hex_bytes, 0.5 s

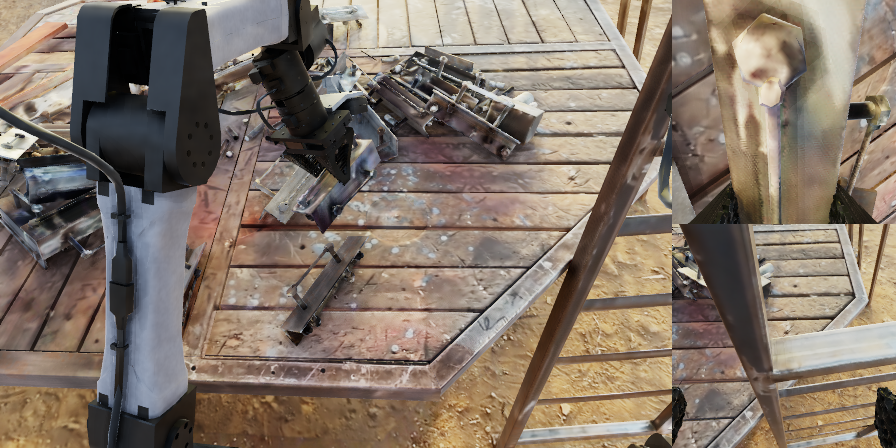R 317 255 330, 8 56 83, 99 2 -11, 94. L -36 476 502, 31 94 -15, 78 -34 -53, 40. Camera 561, -5 76 65, 100 7 0

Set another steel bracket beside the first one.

80080080080080080000084D7C29068027F0812FFF
